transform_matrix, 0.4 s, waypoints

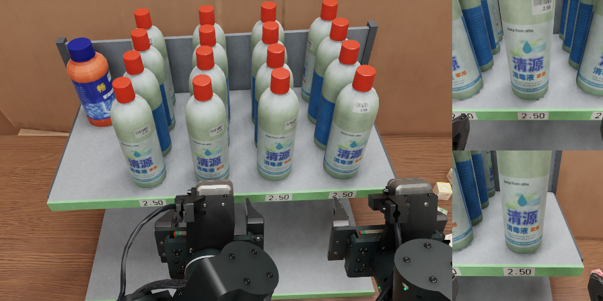R 295 -155 344, 98 6 -20, 7 -100 1, 89. L 287 60 347, 97 6 -24, 6 -100 -1, 90. Camera -9 8 793, 67 6 -74, 4 -100 -5
right matrix: 0.200 0.065 0.978 0.295 0.025 -0.998 0.061 -0.155 0.979 0.012 -0.202 0.344; gripper: 0.089
left matrix: 0.239 0.062 0.969 0.287 0.002 -0.998 0.063 0.060 0.971 -0.013 -0.238 0.347; gripper: 0.090

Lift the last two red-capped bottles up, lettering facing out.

right matrix: 0.195 0.064 0.979 0.295 0.020 -0.998 0.061 -0.155 0.981 0.008 -0.196 0.349; gripper: 0.090
left matrix: 0.237 0.065 0.969 0.286 0.004 -0.998 0.066 0.060 0.971 -0.011 -0.237 0.347
